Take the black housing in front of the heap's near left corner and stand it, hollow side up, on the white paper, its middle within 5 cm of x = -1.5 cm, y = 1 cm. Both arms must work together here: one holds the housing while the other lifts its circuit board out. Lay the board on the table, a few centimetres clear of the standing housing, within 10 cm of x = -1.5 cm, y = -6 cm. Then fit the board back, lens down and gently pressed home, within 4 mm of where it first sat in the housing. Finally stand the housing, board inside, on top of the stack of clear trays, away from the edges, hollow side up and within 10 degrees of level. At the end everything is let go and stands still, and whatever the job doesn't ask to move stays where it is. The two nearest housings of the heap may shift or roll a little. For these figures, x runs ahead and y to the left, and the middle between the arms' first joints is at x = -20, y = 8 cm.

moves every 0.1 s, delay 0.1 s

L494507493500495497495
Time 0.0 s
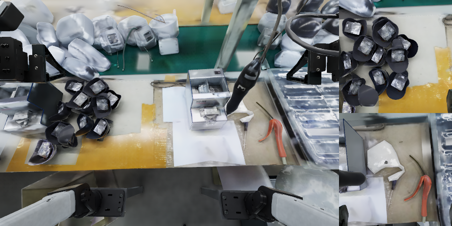C564 R575567306501588548600499498098 L425565308499588548600502498098

L488514486499490493495
L482517480500484489491
L481515478503482487493
L483515477504481486490
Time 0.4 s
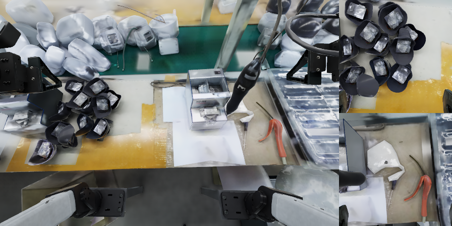C564 R575567306501588548600499498098 L419572303499590543599496511090

L484516478504481485492
L484517479504482485490
L484517480504482485493
L484517481504482485490
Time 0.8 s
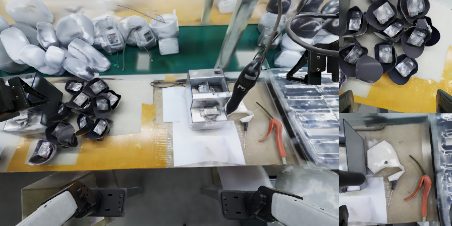C564 R575567306501588548600499498098 L411581293501591541592483535077

L484517481504482485493
L484517482505483486490
L483517482505483487493
L483517482505483487490
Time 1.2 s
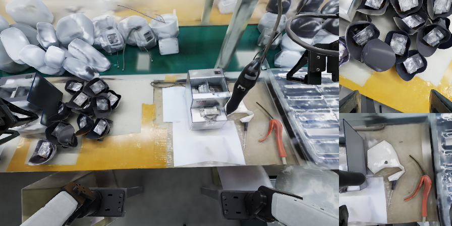C564 R575567306501588548600499498098 L404589284505591540576470558065

L481517482505484488493
L480519483504484488490
L480520483504485488492
L479521483504484488490
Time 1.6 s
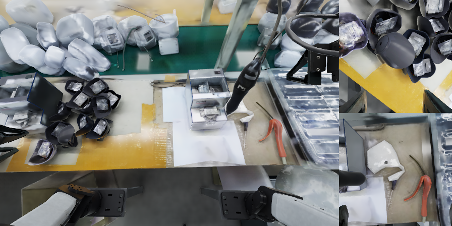C564 R575567306501588548600499498098 L397596276509591541555461574052

L478521483504484489493
L478521483503483489490
L478521483503483489493
L479522485503482489490
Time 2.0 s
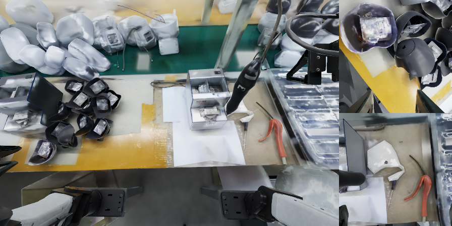C564 R575567306501588548600499498098 L390605268513590542532456584040

L481522487502481488493
L484522491503486491495
L487521494503491495500
L490519497503495498500
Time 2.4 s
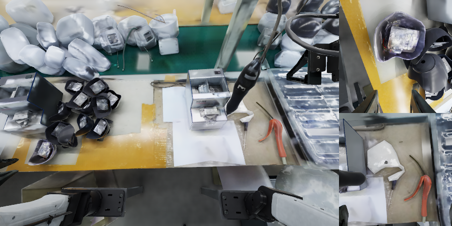C564 R575567306501588548600499498098 L384613263516589544512454588031

L492514499503496499500
L494509500503497499500
L495508501503498499500
L495508501503499500500
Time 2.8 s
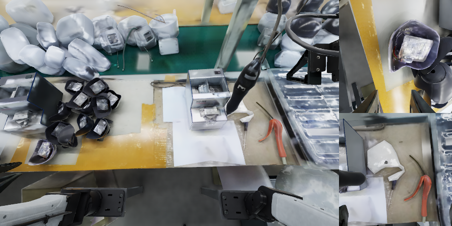C564 R575567306501588548600499498098 L382618261516588544509454589031

L496508502503499500500
L496508502503499500500
L496508502503499501500
L496508502503499501500
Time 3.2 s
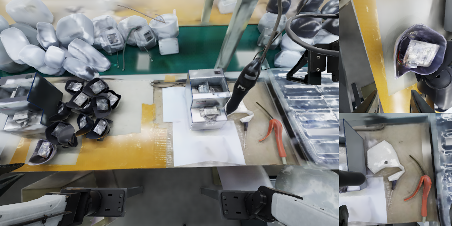C564 R575567306501588548600499498098 L382621261516588544508454589031

L497504502503499500500
L497502502503499500500
L497500503503499501500
L497499503503499501500
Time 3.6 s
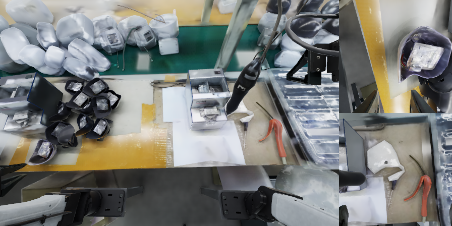C564 R575567306501588548600499498098 L381623261516588544507454589031

L498499503503499501500
L498499503503499501500
L498499502503500501500
L498499502
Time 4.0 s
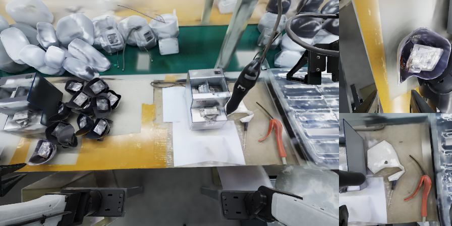C564 R575567306501588548600499498098 L381623261516588545507453588031

L499499501
hold
hold
hold
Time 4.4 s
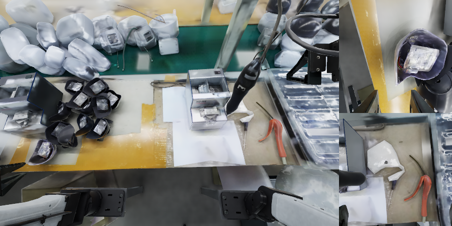C564 R575567306501588548600499498098 L381623262515587547507452587031

L502507504496501499500
L504513508491500498500
L506516510491500496500
L507517508492499496500
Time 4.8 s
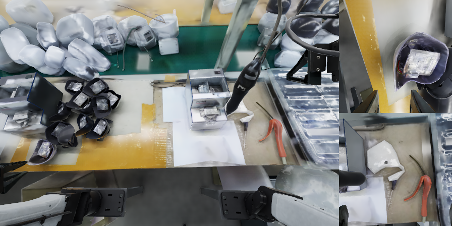C564 R575567305501588548600499498098 L381625264515588545509454588031

L505515507496497496500
L506512509499497497500
L505508509500498497500
L505507508500499497500
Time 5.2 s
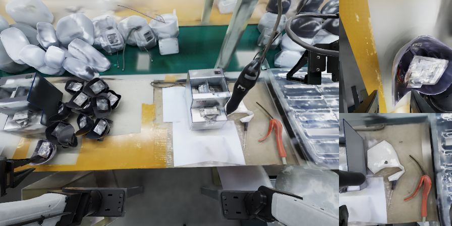C564 R575567305501588548600499498098 L381629266516589543508456589031

L504507508
L505508507
L505506506
L503503502
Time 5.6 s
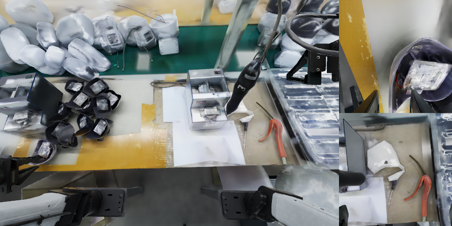C564 R575567305501588548600499498098 L382631268516589543508455589031

L500502498500499500500
L500501498
hold
hold
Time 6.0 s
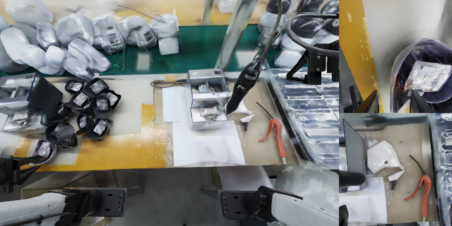C564 R575567305501588548600499498098 L382632268516589544507455589031

hold
L501500500499500500469
L500500500499500500469
L500500500499500500490
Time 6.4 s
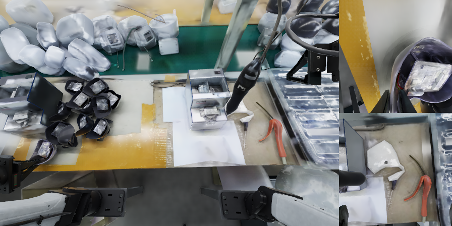C564 R575567305501588548600499498098 L382632268517588544507455589007

hold
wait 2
L494486498500500503497
L488472496500500506497
L486461493500500507497
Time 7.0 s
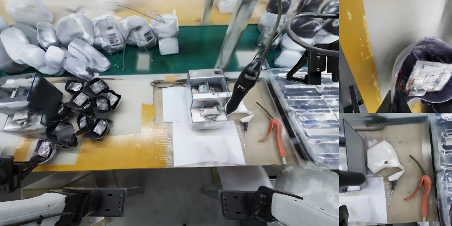C564 R575567305501588548600499498098 L383631268518588543506455589004

L482455490501500509497
L487452491501501508497
L491449493500502507497
L492453496500502507497
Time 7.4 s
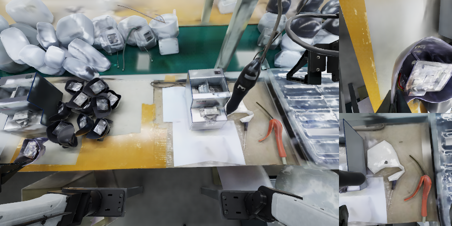C564 R575567305501588548600499498098 L381619265516588544505455589004

L491459497500502508497
L494478498500502505497
L495491498500501503497
L497498498
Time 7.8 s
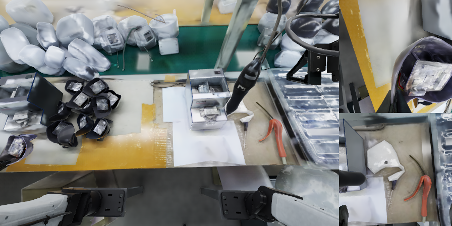C564 R575567305501588548600499498098 L380610265514589544507455589004

L498501498500501501497
L500504498499501499497
L501507498
L501507498499501498497
L501506498
L500504498
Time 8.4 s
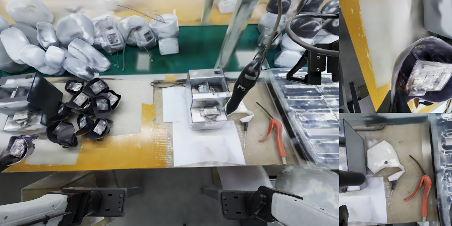C564 R575567305501588548600499498098 L381611265515589544507455589004

L500502498
L500502498
L500502498
L500502498
hold
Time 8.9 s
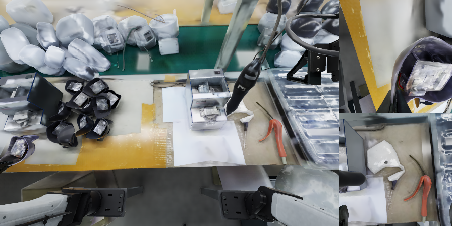C564 R575567305501588548600499498098 L381612265516589543507455589004

hold
hold
hold
hold
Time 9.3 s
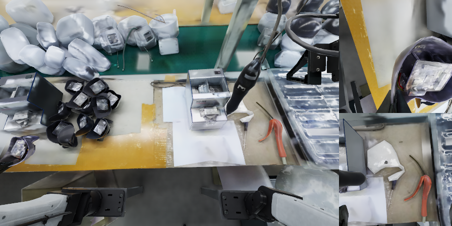C564 R575567305501588548600499498098 L381612264516589543508455589004

R498505494498504501500 L512494507500501499497
R495510489496509502500 L525488514500502499497
R495511487496510502500 L527486515
R494508484496512502500 L531483519500503501497
R494508481496514502500 L534484521501503500497
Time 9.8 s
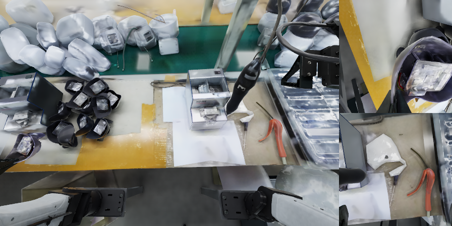C564 R574571304502590543600501492098 L386610267518589542511456589004

R493510479495516502500 L539486524501504499497
R495506484497513502500 L527489517
R496506485497513502500 L528489516501501498497
R495508483497514502500 L534490517501502498497
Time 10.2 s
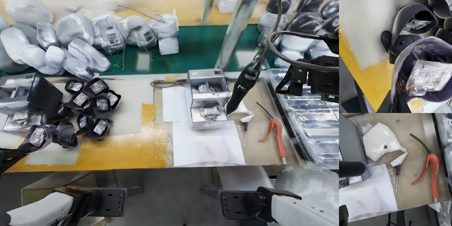C564 R572574299505593537598503480098 L396607273519589541518456588004

R493511480495515502500 L542488520501503498497
R495507485497512501500 L531489515
R495508484497514501500 L532493512501501500497
R494511480495516502500 L537496512500503501497
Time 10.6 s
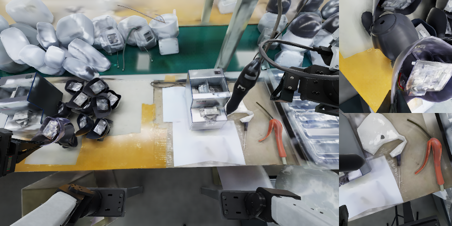C564 R570578295507595531595503469098 L406604277521589539523456587004

R494511480495516502500 L537496511500504503497
R495510482496516502500 L535497508500503502497
R494511483496516502500 L537500505500502501497
R493511482495516502500 L541502504500503500497
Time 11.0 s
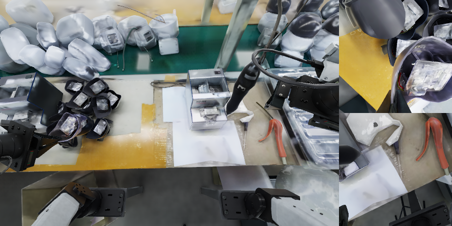C564 R568582289509597523590503456098 L419604280523590537533457584004

R495507486497513501500 L529500503
R494507487497513501500 L528500502500499499497
R493508486497514501500 L533502502501501499497
R491510485496515501500 L540502501501503498497
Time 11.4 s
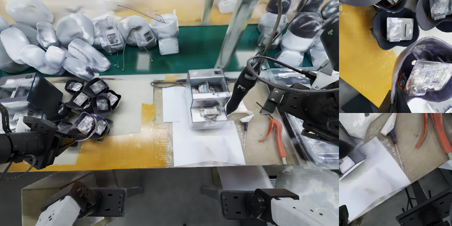C564 R565586286509598517583502445098 L431604281525590536540456580004

R494507488497513501500 L528501500
R493507489497513501500 L527501501500498498497
R490509488496513502500 L532502502501499499497
R487511486495513503500 L540503500501501498497
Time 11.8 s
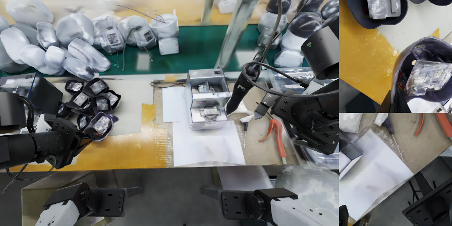C564 R562589283509599511576501436098 L443605282529589536547454575004

R490508489497511503500 L527502499499497498497
R484510489497511505486 L525505499498496499497
R478513489497510508486 L528508501498498500497
R472516487497511510493 L536511500497500500497
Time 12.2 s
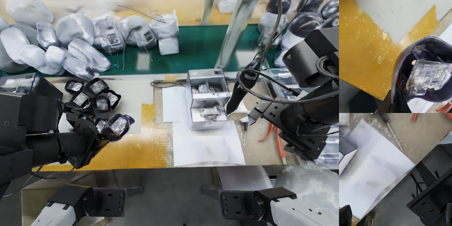C564 R558594280507600505570498428088 L455606281533588535552452571004

R477511491499509509500 L526510500496497500497
R474510493499510509488 L526510498497496500497
R471511496499510510488 L530508498500498500497
R467514496498511511495 L537509497501500500497
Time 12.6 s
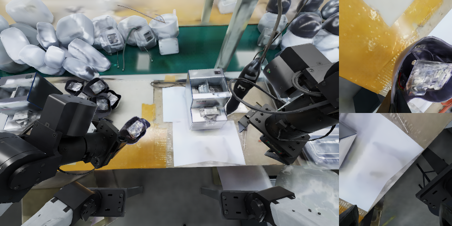C564 R551598278500600502564501423075 L467609280535589530557454568004

R474510495498509509500 L526507498
R473510495497510509489 L525508497500497500497
R470511496497510509489 L529509496501498500497
R467514495496510510495 L536510494501501500497
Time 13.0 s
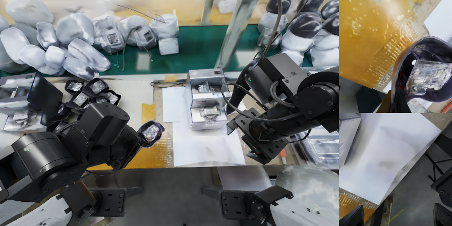C564 R542603277492600501558506419065 L478613278536589528561455565004

R474511495495509508500 L526508495
R475511495494509508488 L527502497502499498497
R473512497495510509488 L534496500504500496497
R470514497495510510494 L541494499504502495497
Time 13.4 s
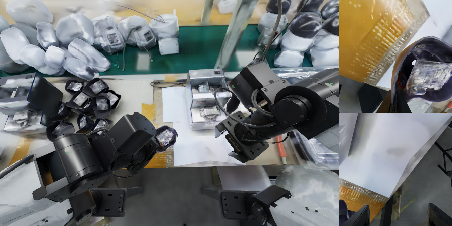C564 R534607278484599500551508414053 L488616276537589526564455562003

R476511495494509509500 L534491500504501495497
R478511496495506506500 L531497499503501496497
R478511498497504503500 L530506497503501498497
R478512499497502502500 L529515494501502500497
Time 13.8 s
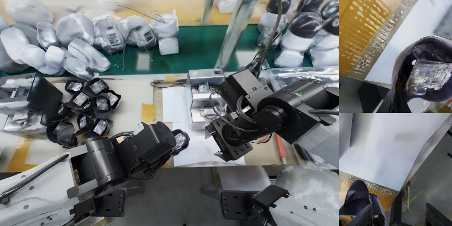C564 R526611278477597499545510411050 L498620273540589524567454558003

R484510498497502501500 L522512495
R484511500498502501500 L514512498
R483511502 L509512500
R484512502 L504516499
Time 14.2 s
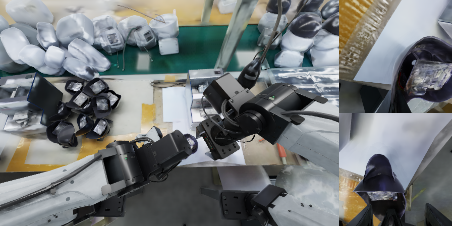C564 R521615279476597499544510411050 L505626272541588523569454556003

R487511500 L502515498
R491507499 L502509498
R494507498 L502505499501499500497
R495508499 L502504499
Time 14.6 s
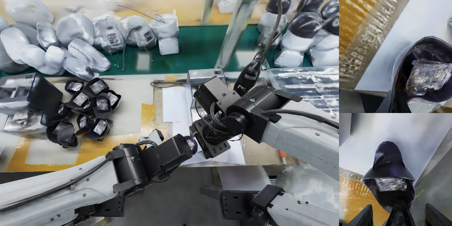C564 R517618280475597498543509410050 L505630272540589523569454556003

R495509498 L502505500500500500497
R495510498 L501505499
R495509498 L501505499500501499497
R495508498 L501504499
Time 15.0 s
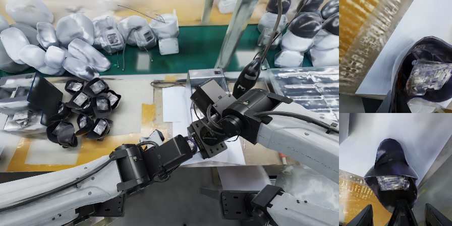C564 R516620280475597498543509410050 L505632272540589523569455556003

R497505498 L501504498
R498503498 L500504498
R498502498 L500504498
R498502498 L499503497
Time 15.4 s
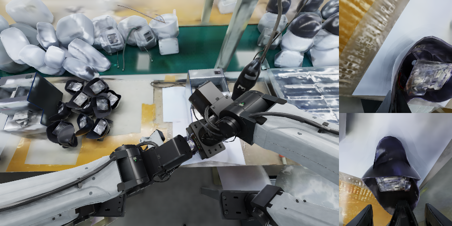C564 R515621280475597498543509410050 L506632272541588524569453555003

R498501498 L499503497
R498501499 L499503497
L499503498
L499503498
